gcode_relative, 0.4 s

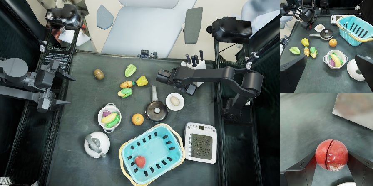R 156 -200 21, 33 -17 -93, -45 -89 0, 42. L -5 264 303, -2 -82 -58, -100 3 0, 86. Camera -202 -8 928, 31 1 -95, 5 -100 0

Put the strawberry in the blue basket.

T1 G91 G1 X-36.7 Y14.0 Z69.1 A3.0 B2.5 C6.7 S35.0
